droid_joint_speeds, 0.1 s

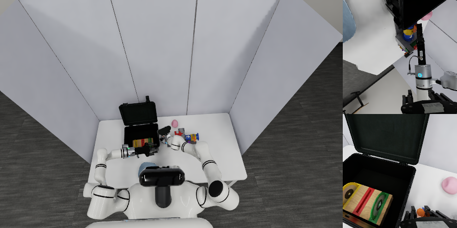R joints 68 115 -153 -38 43 28 51, 510 14 114, 55 27 -79, 44 -90 0, 26. L joints -21 -106 84 59 75 82 -222, 349 68 270, 21 -94 -25, 82 3 58, 43. Camera -125 -44 1376, 56 -1 -83, -4 -100 -2

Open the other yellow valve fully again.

[0.01, -0.20, 0.01, -0.42, -0.11, 0.24, 0.23, 0.58, 0.00, 0.00, 0.00, 0.00, 0.00, 0.00, 0.00, 0.29]
